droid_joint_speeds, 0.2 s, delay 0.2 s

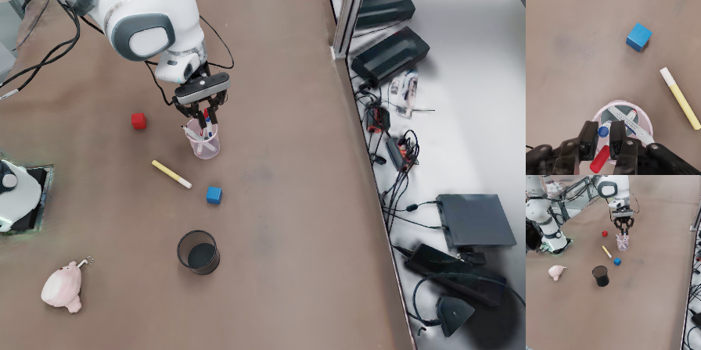R joints 22 12 -4 -126 -14 137 96, 540 136 138, 7 -16 -98, -92 -38 0, 12. Camera 648 -402 863, 3 45 -89, 100 -7 0

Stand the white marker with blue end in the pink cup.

[0.01, 0.00, -0.01, 0.00, 0.00, 0.00, -0.01, 1.00]
